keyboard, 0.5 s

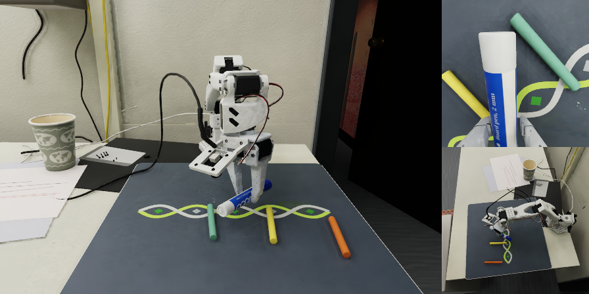R 45 218 395, 3 99 -13, -78 11 62, 16. Camera 266, 0 35 94, 100 -1 0

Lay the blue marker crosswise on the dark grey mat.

> d3 r1 w41 i4 e18 l1 x16
